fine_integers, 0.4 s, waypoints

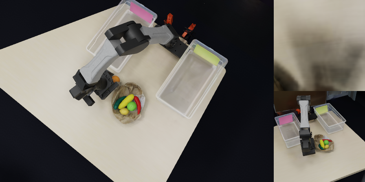R 292 -91 20, -25 17 -95, -21 -97 -11, 53. Camera 421 134 1092, -13 -10 -99, -61 79 0
29151,-9103,2033,-29556,2909,4106,5340

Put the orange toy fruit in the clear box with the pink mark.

29105,-9303,2073,-29614,2804,4110,5373
